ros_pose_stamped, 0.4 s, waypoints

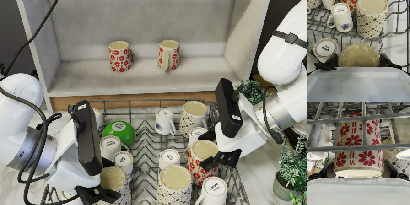R -164 -124 95, 12 70 -71, -99 17 0, 80. L -232 102 91, 12 -70 -71, -98 -17 0, 80. Camera -619 48 601, 80 -8 -59, -9 -100 1
right_pose: {position: {x: -0.1642, y: -0.1237, z: 0.0950}, orientation: {x: -0.595, y: 0.706, z: 0.245, w: 0.295}}
right_gripper: {position: 0.0796}
left_pose: {position: {x: -0.2322, y: 0.1016, z: 0.0915}, orientation: {x: 0.707, y: -0.594, z: 0.294, w: 0.245}}
left_gripper: {position: 0.0798}

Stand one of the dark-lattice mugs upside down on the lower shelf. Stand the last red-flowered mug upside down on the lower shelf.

right_pose: {position: {x: -0.1648, y: -0.1241, z: 0.1403}, orientation: {x: -0.595, y: 0.706, z: 0.245, w: 0.295}}
right_gripper: {position: 0.0601}
left_pose: {position: {x: -0.2314, y: 0.1021, z: 0.1367}, orientation: {x: 0.707, y: -0.595, z: 0.294, w: 0.245}}
left_gripper: {position: 0.0601}
